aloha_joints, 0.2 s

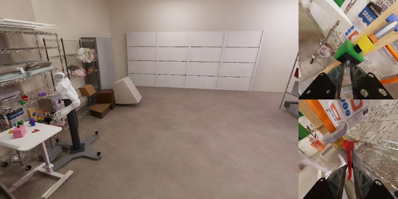R joints -112 -87 96 -77 7 6 35, 319 -118 -193, 70 49 -52, 30 -86 -41, 16. L joints 124 -97 -90 -97 -35 6 -16, 348 107 -82, 90 -27 -35, 6 -71 70, 14. Camera -412 2536 1026, -32 -88 -35, -94 35 0
[2.163, -1.696, -1.570, -1.691, -0.609, 0.113, -0.280, 0.16, -1.963, -1.519, 1.679, -1.343, 0.119, 0.098, 0.607, 0.18]

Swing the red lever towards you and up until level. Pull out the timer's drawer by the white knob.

[2.163, -1.695, -1.569, -1.691, -0.609, 0.113, -0.280, 0.00, -2.000, -1.579, 1.721, -1.352, 0.212, 0.102, 0.625, 0.17]
